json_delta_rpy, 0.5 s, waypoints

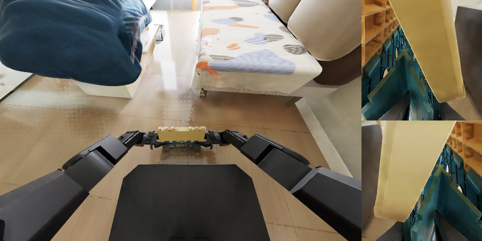R 450 -68 165, -1 99 -17, 100 1 1, 28. L 448 120 167, -1 -99 -16, -100 1 -1, 28. Base. Camera 218 24 809, 51 1 -86, 0 -100 -1

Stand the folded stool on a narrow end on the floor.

{"right": {"position": {"x": -4.4, "y": -0.3, "z": 1.0}, "rotation": {"roll": 0.6, "pitch": 0.1, "yaw": 0.0}, "grip": 0.00}, "left": {"position": {"x": -5.4, "y": 3.7, "z": -0.5}, "rotation": {"roll": -0.4, "pitch": 0.2, "yaw": 0.2}, "grip": 0.00}, "base": {"forward": 0.0, "left": 0.1, "turn_left": 0.0}}
